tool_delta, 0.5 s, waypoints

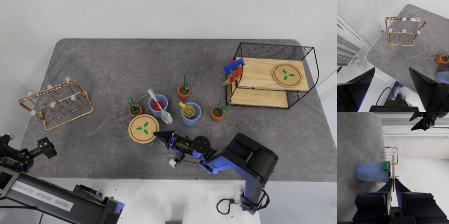R -53 764 248, -93 2 38, -1 -100 1, 4. L -436 636 144, -29 82 49, 87 0 50, 90. Camera 887, -1 91 41, 100 1 0

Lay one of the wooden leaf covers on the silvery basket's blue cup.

R501489502500500500515 L500500500500500500501
